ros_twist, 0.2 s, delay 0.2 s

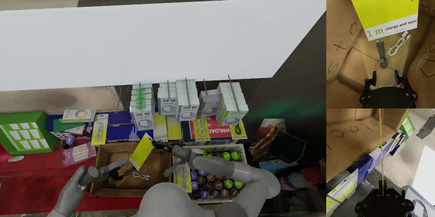R 389 66 290, 48 79 -38, -34 57 75, 2. L 269 284 117, 21 -38 -90, -87 -49 1, 45. Camera 71 11 1237, 49 -1 -87, -5 -100 -2

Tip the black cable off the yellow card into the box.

right_twist: {linear: {x: 0.001, y: 0.000, z: -0.001}, angular: {x: 0.00, y: 0.00, z: 0.00}}
right_gripper: {position: 0.000}
left_twist: {linear: {x: 0.001, y: -0.012, z: -0.014}, angular: {x: 0.00, y: 0.00, z: 0.00}}
left_gripper: {position: 0.038}
